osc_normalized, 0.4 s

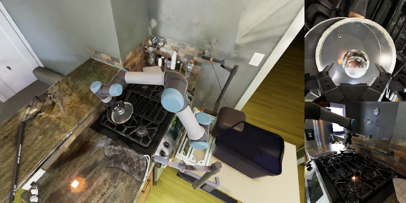R 592 209 144, -27 -22 -94, -83 -44 34, 75. Camera 33 706 1072, 31 -57 -76, -88 -47 0

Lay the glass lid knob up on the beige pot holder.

[-0.007, -0.005, -0.020, 0.000, 0.000, 0.000, -0.76]
